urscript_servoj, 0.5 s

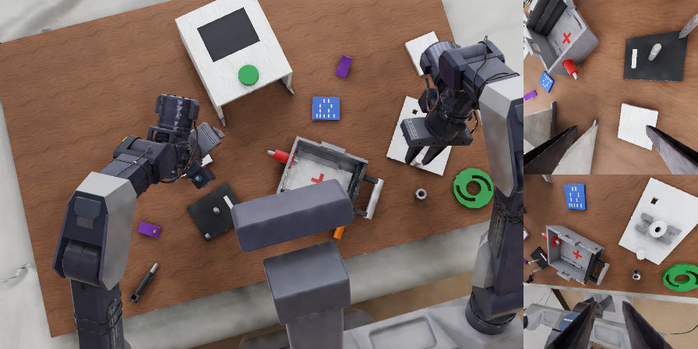R joints -2 100 -78 66 20 2, 254 -288 190, -37 35 -86, -20 -94 -29, 30. L joints -32 117 -89 23 2 132, 390 83 118, 14 -29 -95, -34 88 -32, 84. Camera 136 39 1342, 15 -4 -99, -28 -96 0
servoj([-0.0318, 1.7481, -1.3666, 1.1471, 0.3458, 0.0320]) # right
rq_move(174) # right
servoj([-0.5589, 2.0367, -1.5468, 0.4031, 0.0397, 2.3035]) # left
rq_move(29) # left

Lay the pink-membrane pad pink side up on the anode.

servoj([-0.0310, 1.7456, -1.3641, 1.1438, 0.3458, 0.0320]) # right
rq_move(170) # right
servoj([-0.5283, 2.2032, -1.9012, 0.7527, 0.1346, 2.4006]) # left
